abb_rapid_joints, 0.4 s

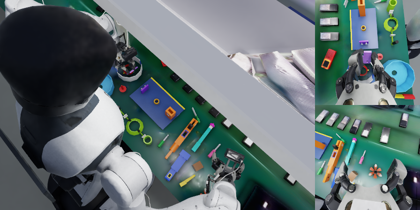R joints -106 -63 137 -113 -33 -44 65, 350 -460 164, 75 28 -60, 34 -94 0, 120. L joints 3 -20 13 -105 43 -50 -5, 339 174 168, -4 -72 -70, -100 7 -1, 21. Camera 54 -318 1131, 24 25 -94, 71 -70 0
T_ROB_R: MoveAbsJ [-105.6,-63.1,137.3,-112.9,-33.0,-43.6,65.4], vmax, fine, tool0;
T_ROB_R: g_MoveTo 120.2;
T_ROB_L: MoveAbsJ [3.1,-20.0,12.9,-105.3,42.5,-50.0,-4.7], vmax, fine, tool0;
T_ROB_L: g_MoveTo 20.9;

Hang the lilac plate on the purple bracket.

T_ROB_L: MoveAbsJ [14.0,-30.8,11.4,-89.2,54.7,-46.3,24.3], vmax, fine, tool0;
T_ROB_L: g_MoveTo 0.0;
